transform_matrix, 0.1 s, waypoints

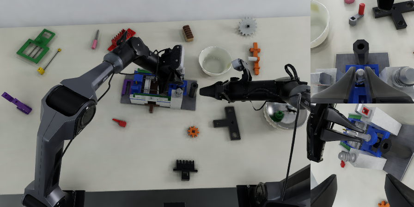R 316 -162 140, 25 81 -52, 26 -58 -77, 60. L 380 -76 109, -6 -67 -74, -99 16 -6, 11. Camera -17 -1 830, 40 1 -92, -2 -100 -2
right matrix: 0.932 0.260 0.255 0.316 -0.061 -0.579 0.813 -0.162 0.359 -0.773 -0.524 0.140; gripper: 0.060
left matrix: -0.154 -0.986 -0.061 0.380 -0.725 0.155 -0.671 -0.076 0.671 -0.059 -0.739 0.109; gripper: 0.011

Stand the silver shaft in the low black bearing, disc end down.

right matrix: 0.928 0.268 0.259 0.316 -0.057 -0.584 0.810 -0.163 0.368 -0.766 -0.527 0.140
left matrix: -0.129 -0.988 -0.083 0.378 -0.743 0.152 -0.652 -0.074 0.657 -0.022 -0.754 0.090; gripper: 0.000
